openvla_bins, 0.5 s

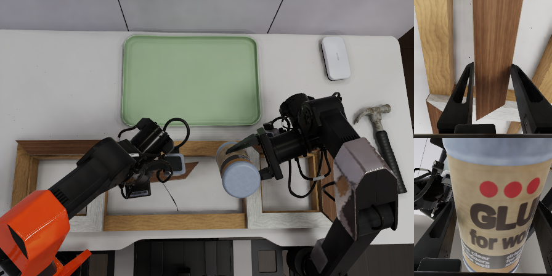R 64 60 705, -93 36 10, 38 89 27, 69. L -147 87 774, 2 19 98, 14 97 -19, 37. Camera 873, 6 -21 -98

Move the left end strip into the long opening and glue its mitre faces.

128 128 128 128 128 128 127 139 133 160 127 131 142 39
